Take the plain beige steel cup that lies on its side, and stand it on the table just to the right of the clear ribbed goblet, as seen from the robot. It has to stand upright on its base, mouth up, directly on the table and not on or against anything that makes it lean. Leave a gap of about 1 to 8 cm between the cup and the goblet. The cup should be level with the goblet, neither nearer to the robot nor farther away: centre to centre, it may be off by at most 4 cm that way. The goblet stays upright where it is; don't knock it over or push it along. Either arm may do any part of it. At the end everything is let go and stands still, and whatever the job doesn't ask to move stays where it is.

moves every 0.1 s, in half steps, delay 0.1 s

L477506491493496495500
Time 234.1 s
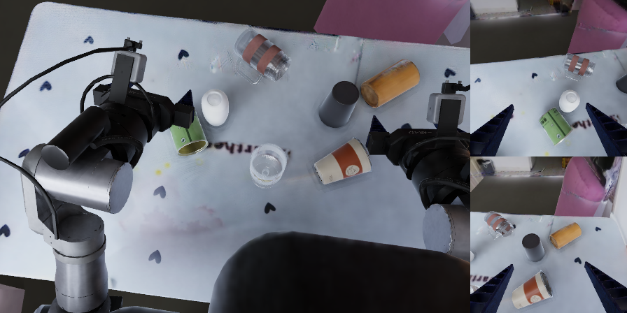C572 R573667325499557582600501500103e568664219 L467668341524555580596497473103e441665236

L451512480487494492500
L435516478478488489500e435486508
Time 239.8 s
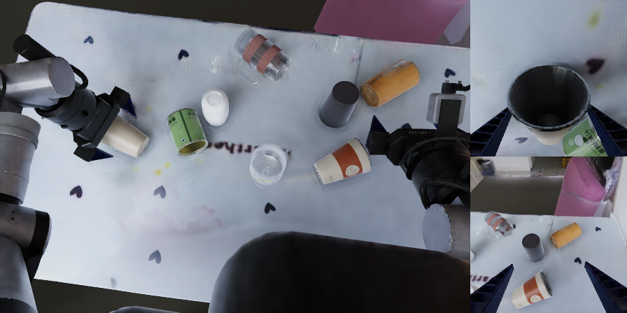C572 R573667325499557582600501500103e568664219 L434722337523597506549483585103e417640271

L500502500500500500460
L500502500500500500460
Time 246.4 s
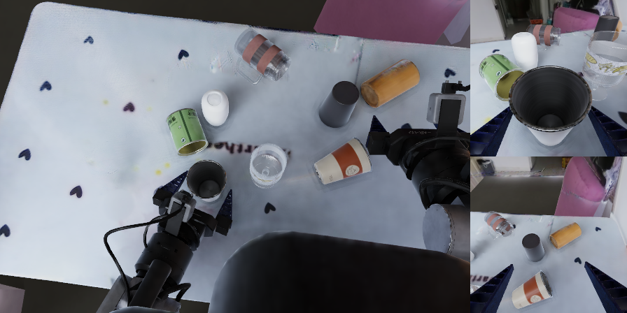C572 R573667325499557582600501500103e568664219 L486714309538529588592499460102e437656194

hold
hold
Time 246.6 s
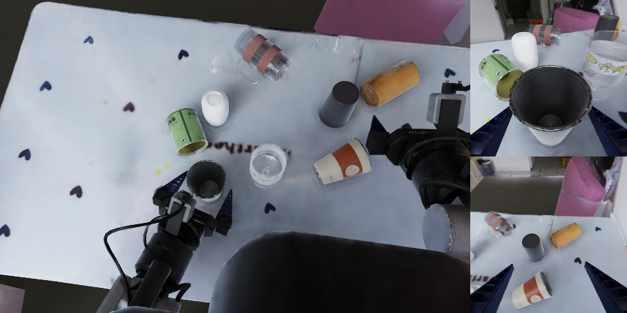C572 R573667325499557582600501500103e568664219 L486714309538529588592499460102e437656194

L502500500493504507500
L502496500485508512500
L508488501482514514500
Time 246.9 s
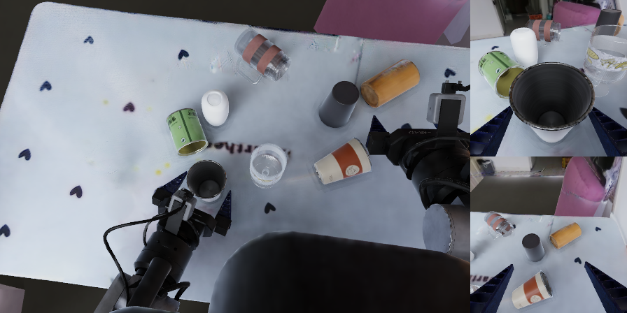C572 R573667325499557582600501500103e568664219 L485715308538534586591501459102e435655195

L510488501478516517500
L510486503478518517500
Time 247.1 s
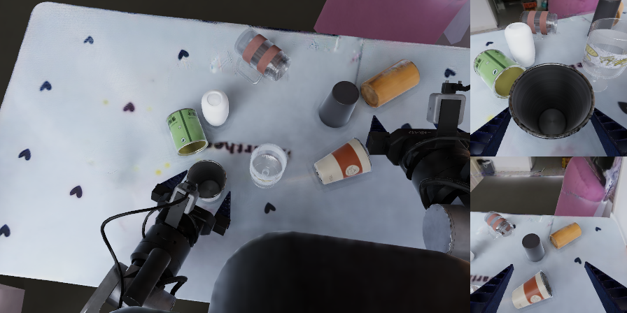C572 R573667325499557582600501500103e568664219 L485715308540544581589503454102e428655199

L510484503480520517500
L510486501480520517500
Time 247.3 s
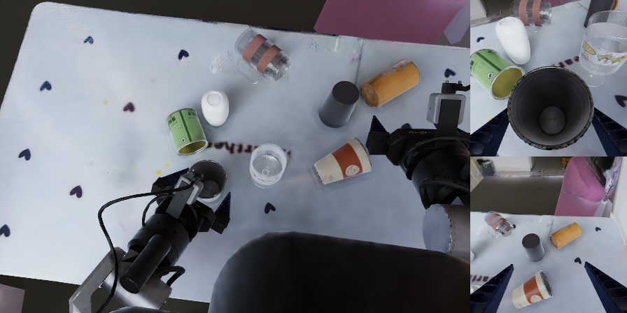C572 R573667325499557582600501500103e568664219 L486714308542553574586505448102e421655205

L510488501478520517500
L508488501478522517500
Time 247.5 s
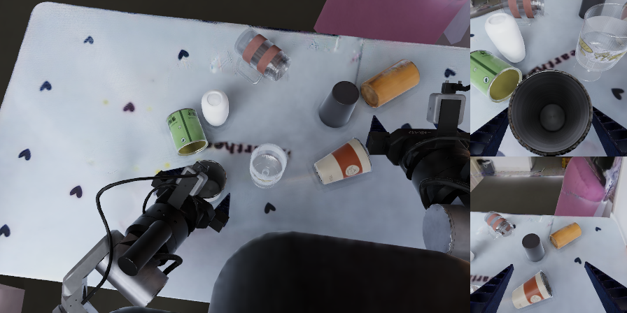C572 R573667325499557582600501500103e568664219 L486713308543562566582505442102e415654214

L508488503480522517500
L506490503480522515500
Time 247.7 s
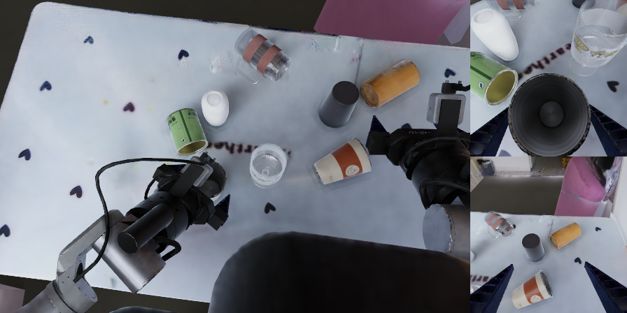C572 R573667325499557582600501500103e568664219 L486713308543570557577505436102e411653223

L506490501478522515500
L502490504478522517500
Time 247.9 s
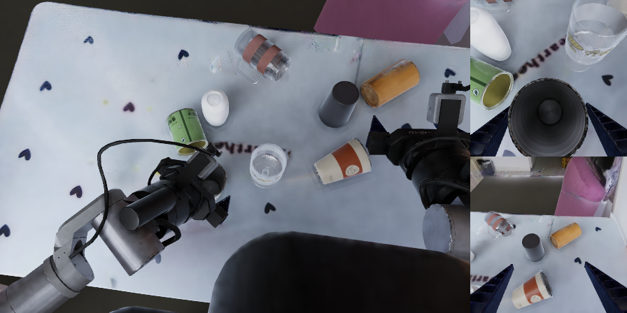C572 R573667325499557582600501500103e568664219 L487712308544576547571503430102e408651233

L504490501478522515500
L501494504489512507500
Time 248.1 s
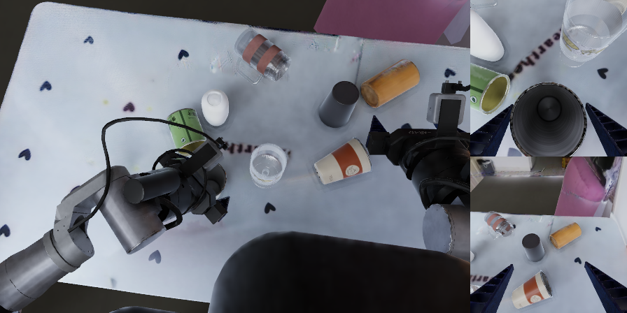C572 R573667325499557582600501500103e568664219 L488711308543582537565500424102e408650242

L499500504
L498506496
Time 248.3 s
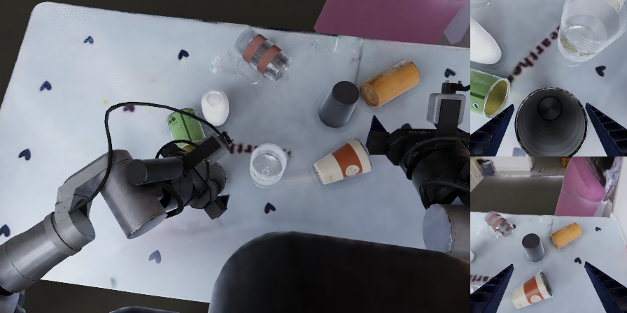C572 R573667325499557582600501500103e568664219 L488710309542584534563500422102e408648247

L498504496
L499504494
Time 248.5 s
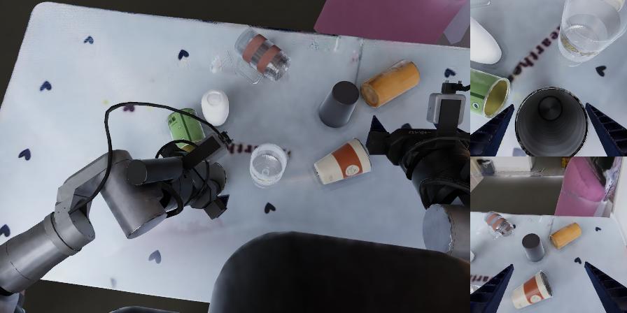C572 R573667325499557582600501500103e568664219 L488710309542584534563500422102e408648246

L499504494
L499504496
L499502496
L499502496
L499502496
L499502496
L499502496
L499502496
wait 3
L500500498500500500460
L500500498500500500460
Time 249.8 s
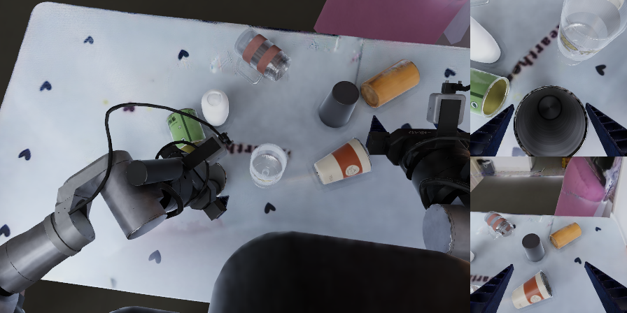C572 R573667325499557582600501500103e568664219 L488710308542584533562500422096e408648246

L500500500500500502460
L500500502500500502460
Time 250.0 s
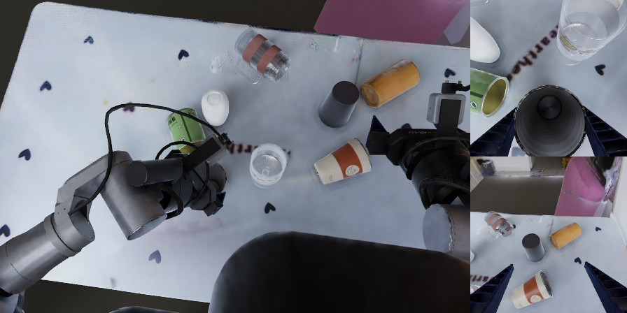C572 R573667325499557582600501500103e568664219 L488710308542584533562500422080e408648246

L500500502500500500460
L500502502500500500460
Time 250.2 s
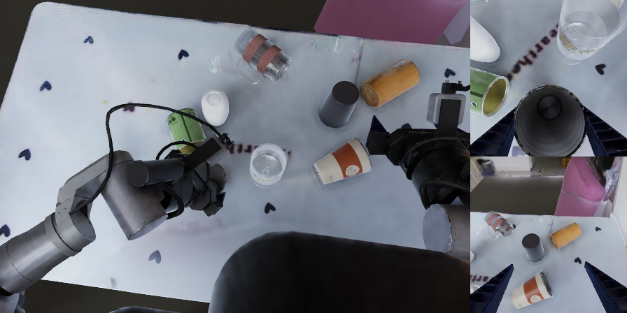C572 R573667325499557582600501500103e568664219 L488710308542585533562500422080e408648247

L506472487500504500490
L512444470500508502490
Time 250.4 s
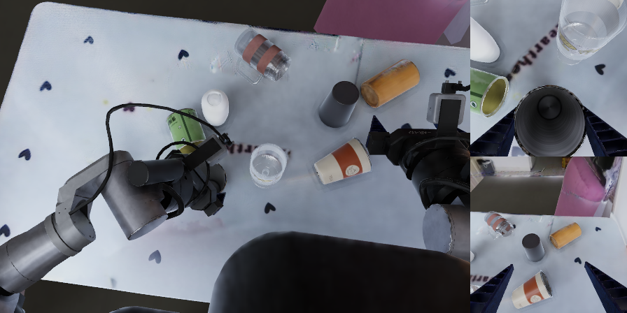C572 R573667325499557582600501500103e568664219 L488710307542585533562500422080e408648247

L514454484502506500490
L506482501
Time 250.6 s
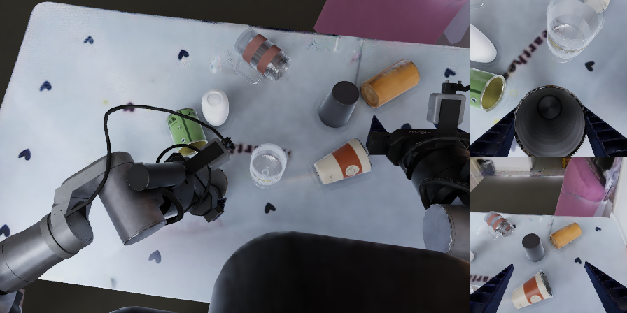C572 R573667325499557582600501500103e568664219 L489705304542585531560500420080e407647247

L499498506
L499498506
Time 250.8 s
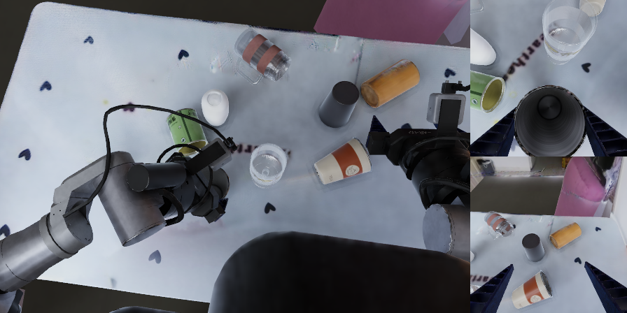C572 R573667325499557582600501500103e568664219 L489704303542585531560500420080e407647248

L501498504
L501496504
L501496504
L501496506
L501498506
L501498504
L501498504
L501498504
L501498504
L501498504
L501498504
L501498504
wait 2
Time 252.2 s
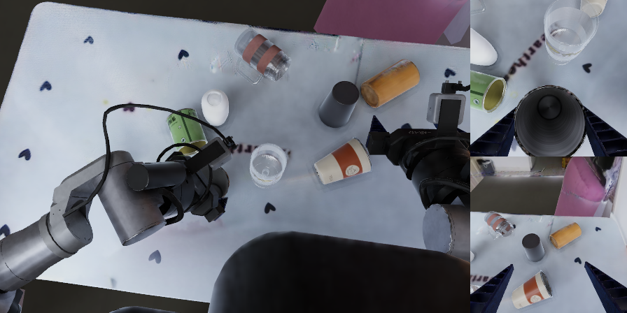C572 R573667325499557582600501500103e568664219 L489704304542585531560500420080e407647248

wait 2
R510496499 L518486480500510500490
R520494497 L535474457498518502490
R522494497e552490493 L535476457498518502490
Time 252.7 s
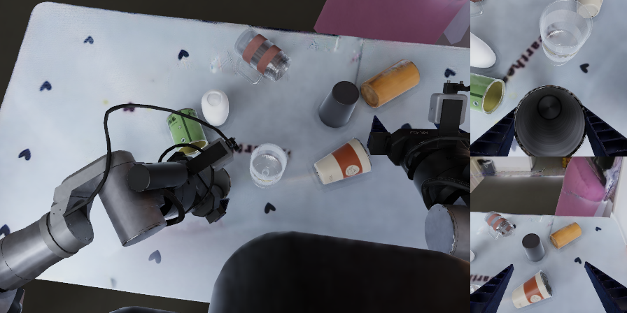C572 R574667324499557582600501501103e569664219 L491702302543585530557500418080e408647249

R524492497e565486490 L543482460498518500490
R528492496 L553486459498520502490
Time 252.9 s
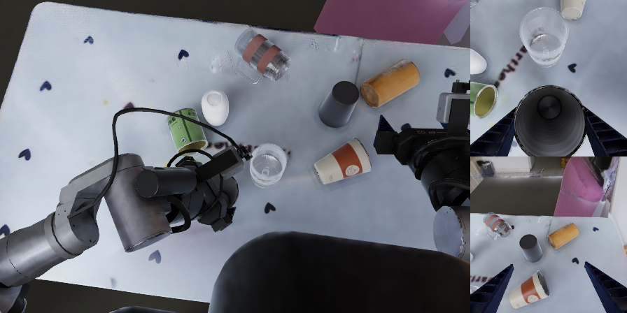C572 R576666324499557582600501500103e574663218 L495700298544586527551500414080e409648251

R530490496 L559486456500520502490
R532492496e545486492 L562490466500518502490
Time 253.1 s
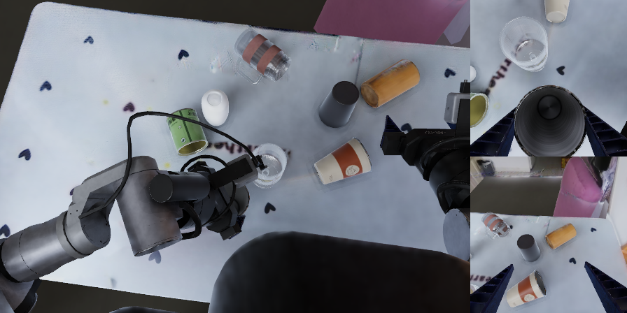C572 R579665324499557582600501501103e579662218 L501698294545586523545500411080e413649254

R532492496e551482491 L567492471498520500490
R534492496 L566494477498520500490
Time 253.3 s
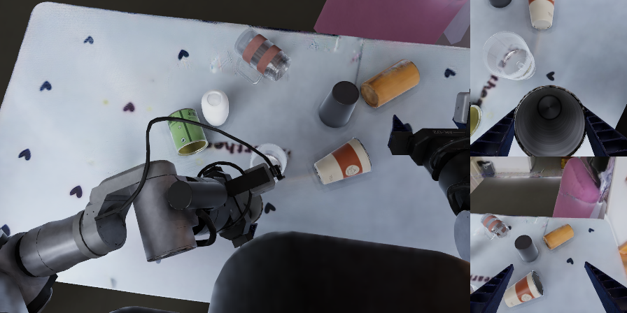C572 R582664323499557582600501501103e583660217 L507697290547586520539500408080e418651257

R528492496 L565500486498518502490
R526494497 L570502493500520502490
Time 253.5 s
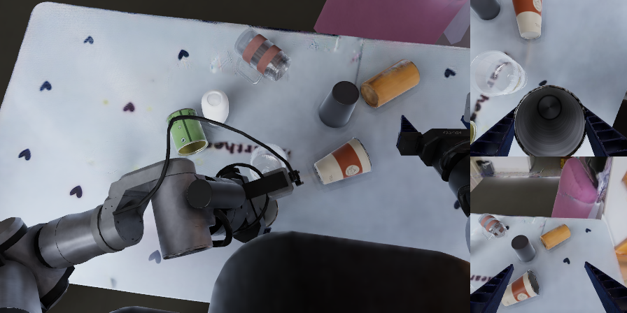C572 R585663323499557582600501501103e586659216 L514696289548586516533500405080e424652260

R522496497 L566502497500520500490
R514498498 L564504508498520500490
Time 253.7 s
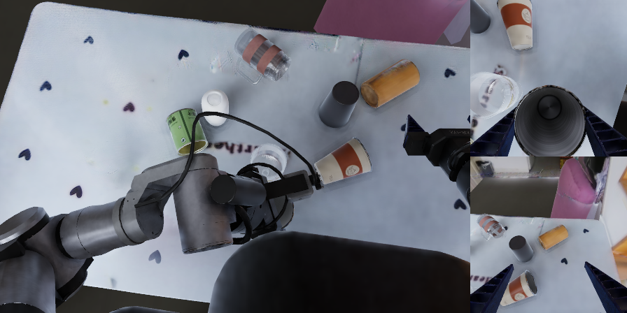C572 R587662323499557582600501501103e587659216 L522696288549586513526500403080e430652264

R506500499 L565508520500520500490
L564508524500520500490
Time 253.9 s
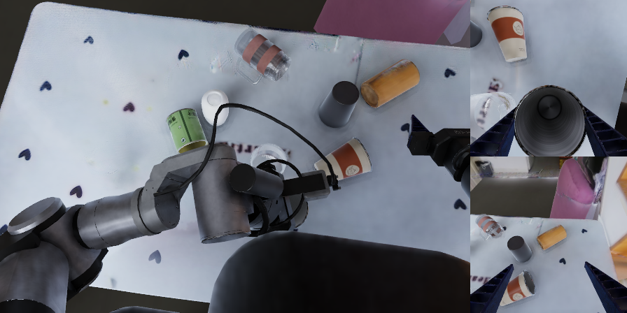C572 R588662323499557582600501500103e588659216 L528696290550586509518500402080e436651268

L554514529498524500490
L550518542500526500490
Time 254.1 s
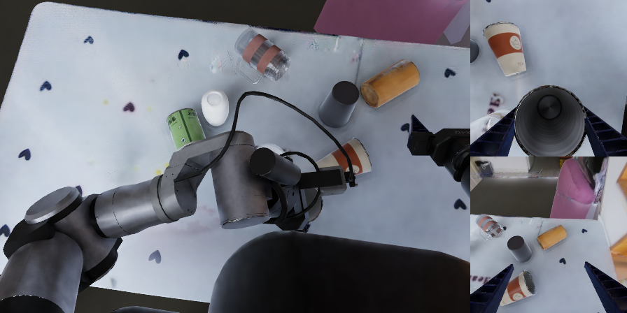C572 R588662323499557582600501500103e588659216 L535697292551586504509499400080e441650271

L537518540500518500490
L522524533500516498490
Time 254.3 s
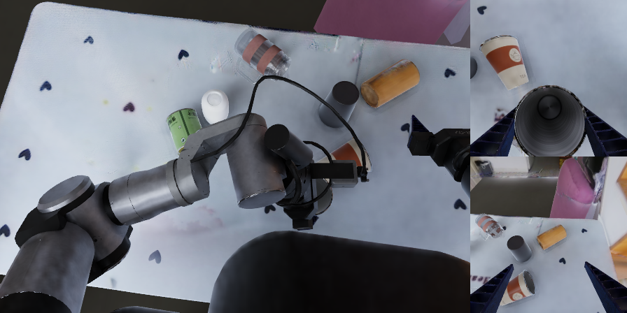C572 R588662323499557582600501500103e588658216 L539699295552586501501500400080e445648274

L512530527500516498490
L505530526500512500490
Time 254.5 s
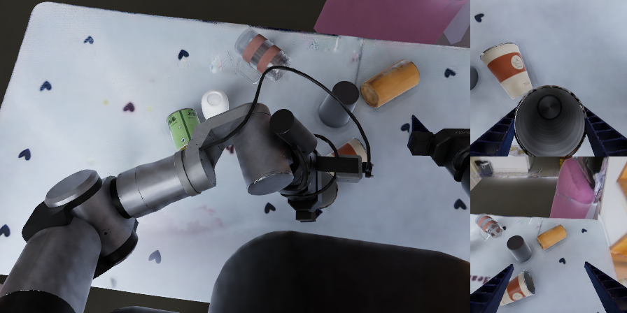C572 R588662323499557582600501500103e588658216 L542701299553585497493500400080e448646276

L506524517498510498490
L504520514498508498490
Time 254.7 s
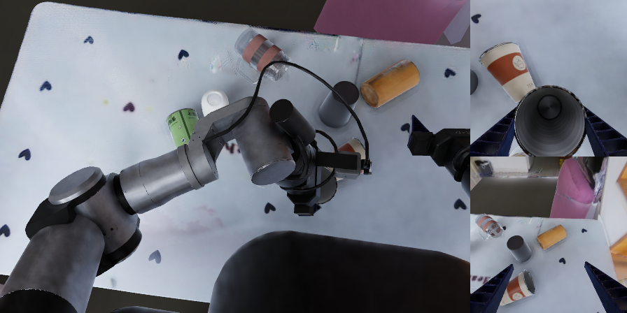C572 R588662323499557582600501500103e588658216 L543704301553585494489500401080e450646277

L501512510
L501510504
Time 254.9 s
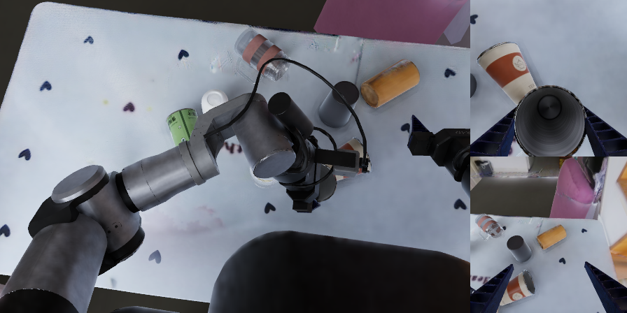C572 R588662323499557582600501500103e588658216 L543706302553584492486500401080e451645277

L500512500e497492508
L500514498e495490509
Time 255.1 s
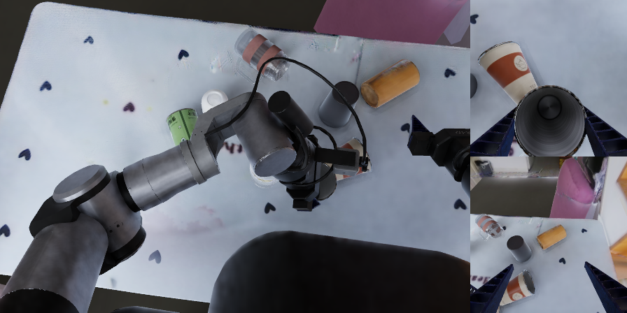C572 R588662323499557582600501500103e588658216 L544707303553584492486500401080e451645278

L496516501
L496514499
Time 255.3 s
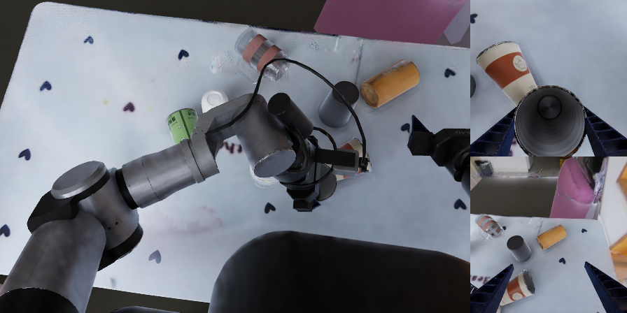C572 R588662323499557582600501500103e588658216 L544708303553584492486500401080e451644278

L496514499
L498512498
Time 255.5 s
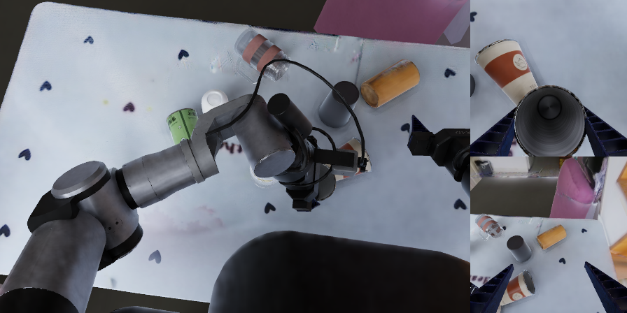C572 R588662323499557582600501500103e588658216 L544709303553584493486500401080e451644278

L499508496
L499504496
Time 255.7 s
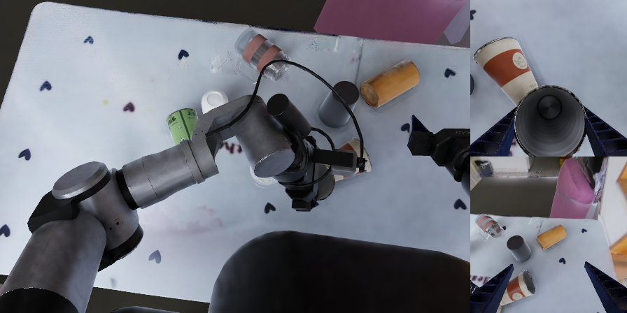C572 R588662323499557582600501500103e588658216 L544710304553584493486500401080e451645278

L499502496
L498502496
L498504496
L498502496
L498502496
L498502496
L498504496
L498504496
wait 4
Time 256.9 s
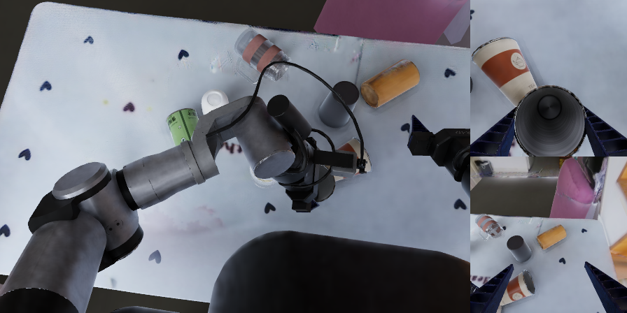C572 R588662323499557582600501500103e588658216 L544710303553584492486500401080e451645278

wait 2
L501500506
L501500510
L504500514
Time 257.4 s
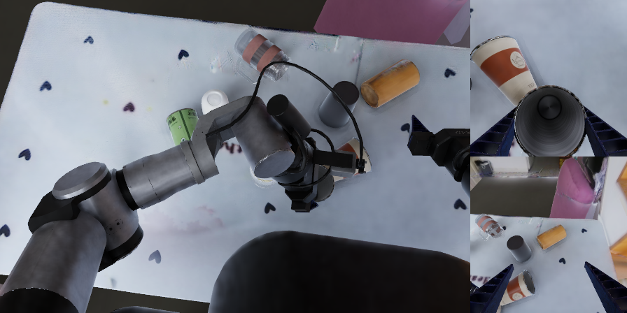C572 R588662323499557582600501500103e588658216 L543710303553584492486499401080e451645278

L503500510
L501500506
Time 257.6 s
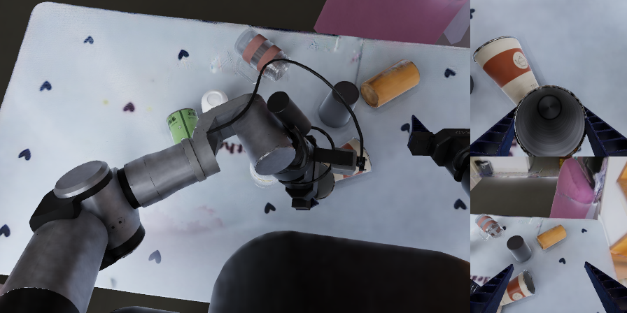C572 R588662323499557582600501500103e588658216 L544710304553584492486499401080e451644278

hold
hold
